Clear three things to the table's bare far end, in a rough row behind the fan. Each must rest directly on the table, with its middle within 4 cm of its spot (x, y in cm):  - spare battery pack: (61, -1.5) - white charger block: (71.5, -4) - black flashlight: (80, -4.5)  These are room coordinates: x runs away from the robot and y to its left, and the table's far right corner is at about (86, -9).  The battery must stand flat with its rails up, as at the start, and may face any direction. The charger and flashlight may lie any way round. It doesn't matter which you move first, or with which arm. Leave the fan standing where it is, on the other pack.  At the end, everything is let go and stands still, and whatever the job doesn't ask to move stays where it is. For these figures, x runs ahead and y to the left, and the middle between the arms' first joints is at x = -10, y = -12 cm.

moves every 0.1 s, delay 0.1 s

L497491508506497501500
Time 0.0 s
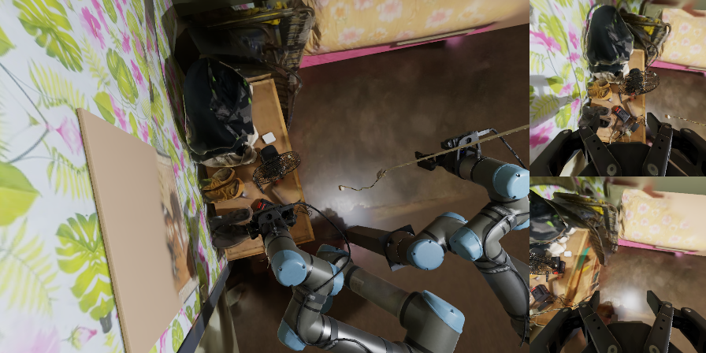C583 R631750305484588545594500534088 L499751255485588544594499533087

L495482516513495502500
L491469530525491502500
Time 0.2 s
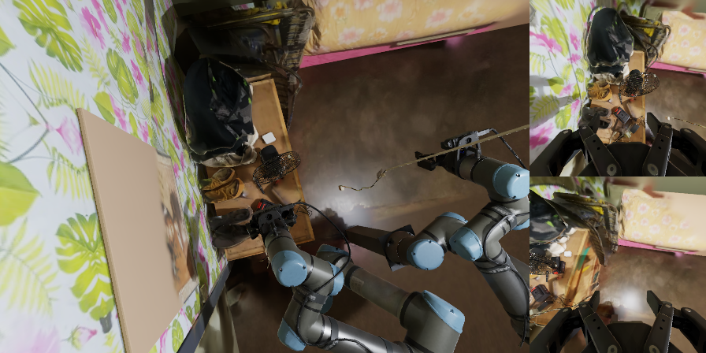C583 R631750305484588545594500534088 L498748258482585550593498536087

L489462538532490501500
L488454543539490497500
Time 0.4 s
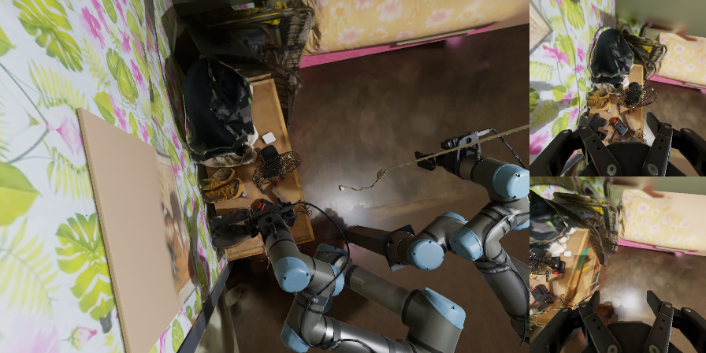C583 R631750305484588545594500534088 L496742264478574564591491541087

L489452543541493493500
L492451533541496490500
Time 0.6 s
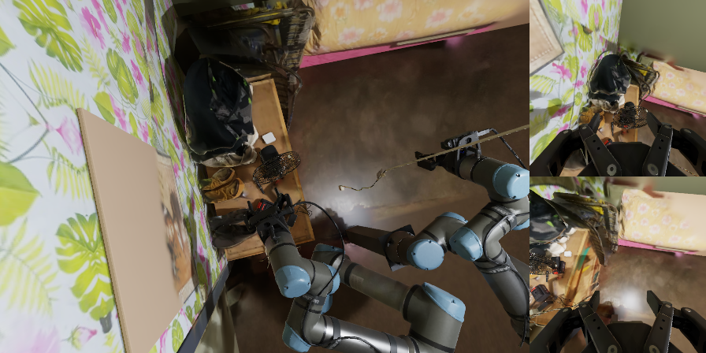C583 R631750305484588545594500534088 L494733272477556580588477541087

L495452523540498489500
L499453504536500489500
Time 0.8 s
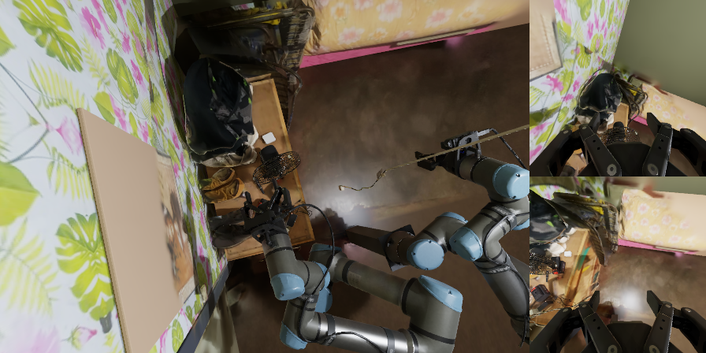C583 R631750305484588545594500534088 L493724277479535591585461535087

L503454494533502490500
L509457480526504493500
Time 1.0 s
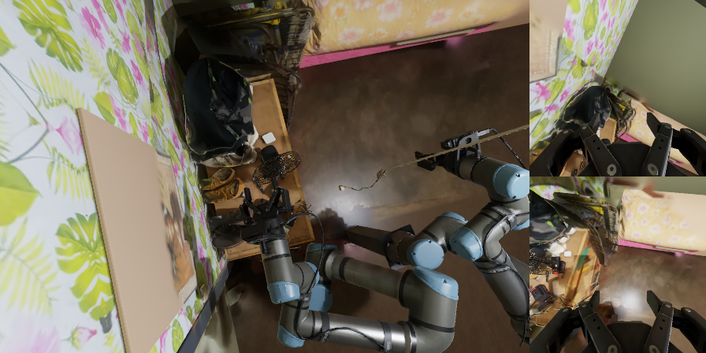C583 R631750305484588545594500534088 L494715277481516597583449524087

L515460475521505495500
L522465470513504499500
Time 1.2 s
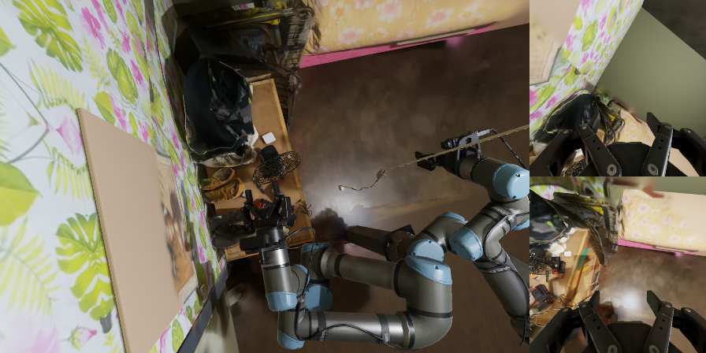C583 R631750305484588545594500534088 L496708272485502599581443514087

L516480481504503500500
L518482481499502501500
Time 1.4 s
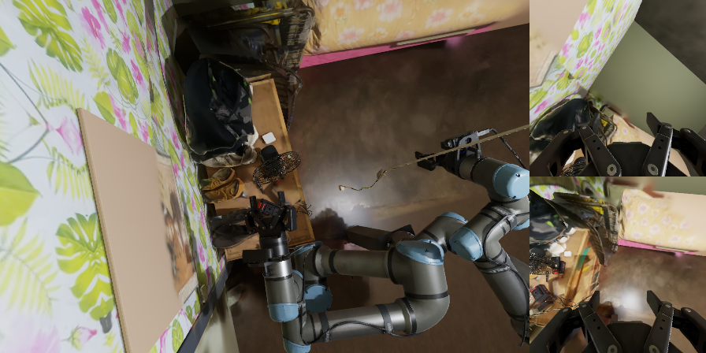C583 R631750305484588545594500534088 L500702268487496599582443509087

L516486483491502501500
L520484480486499502500
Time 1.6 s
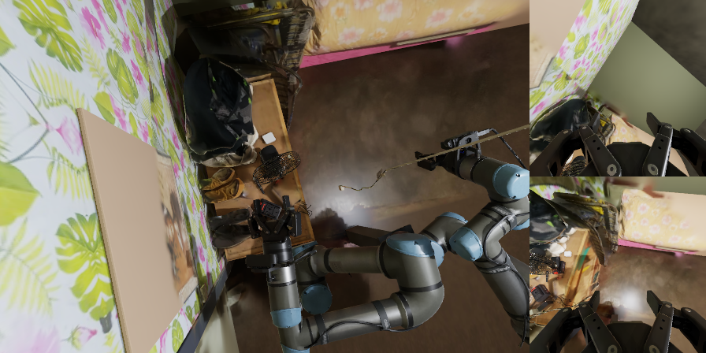C583 R631750305484588545594500534088 L502701266488498599582443509087

L516490486479496502500
L514491488476492501500
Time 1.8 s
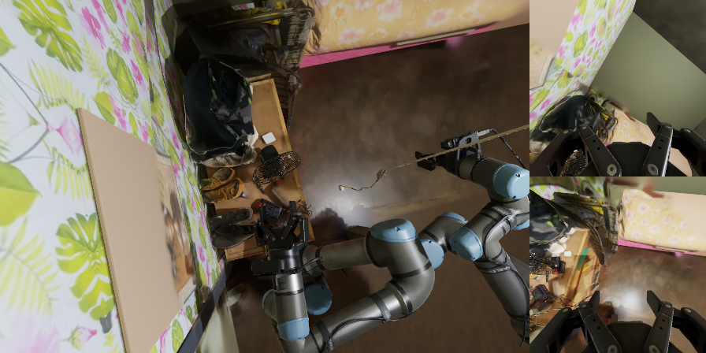C583 R631750305484588545594500534088 L506698262487508599583446515087

L509495492472489500500
L505497494472487499500
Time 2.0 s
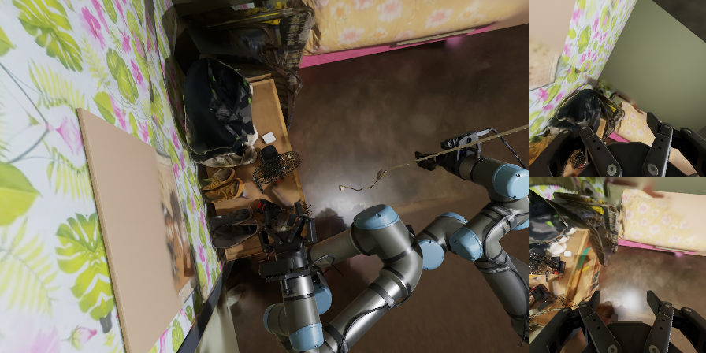C583 R631750305484588545594500534088 L508696260480528594582451532087

L502499496466481496500
L499499497462476495500
